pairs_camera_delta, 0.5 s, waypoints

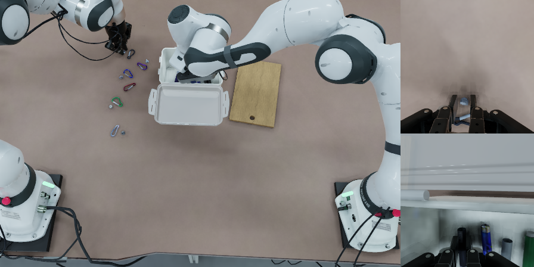R 26 -199 1295, 24 40 88, -97 9 23, 14. L -299 -324 1355, -1 41 91, 52 -78 36, 22. Camera 1123, 1 -41 -91

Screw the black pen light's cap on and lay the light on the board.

R: position x=-4 y=-12 z=-26 rotation rx=-0.3 ry=-0.3 rz=+0.2 grip=-13 | L: position x=+1 y=+1 z=+4 grip=-22
